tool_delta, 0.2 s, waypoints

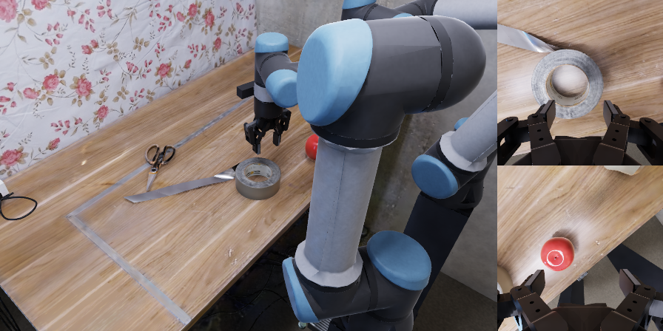R 273 628 1014, 0 100 0, 99 0 15, 85. L 56 683 872, 0 100 -1, 82 0 57, 56. Camera 824, 1 66 75, 100 -1 0

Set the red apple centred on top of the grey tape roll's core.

R483463555500500500500 L493447451500500500501
